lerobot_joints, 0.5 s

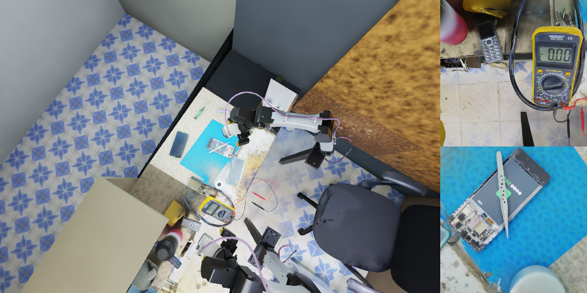R joints 21 121 109 -53 -15 -31, 456 -91 147, 28 38 -88, 81 -58 1, 93. L joints 12 78 97 -83 5 12, 277 353 308, 45 0 -90, -2 -100 -1, 93. Camera 389 137 1120, 9 -14 -99, -84 -54 0
{"right_j1.pos": 20.9, "right_j2.pos": 121.3, "right_j3.pos": 108.8, "right_j4.pos": -53.4, "right_j5.pos": -15.0, "right_j6.pos": -30.5, "right_grip.pos": 100, "left_j1.pos": 11.9, "left_j2.pos": 78.0, "left_j3.pos": 97.2, "left_j4.pos": -83.3, "left_j5.pos": 5.1, "left_j6.pos": 11.7, "left_grip.pos": 100}

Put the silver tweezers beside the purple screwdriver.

{"right_j1.pos": 22.4, "right_j2.pos": 128.1, "right_j3.pos": 116.6, "right_j4.pos": -55.0, "right_j5.pos": -17.8, "right_j6.pos": -34.4, "right_grip.pos": 100, "left_j1.pos": 11.9, "left_j2.pos": 78.0, "left_j3.pos": 97.2, "left_j4.pos": -83.3, "left_j5.pos": 5.1, "left_j6.pos": 11.7, "left_grip.pos": 100}
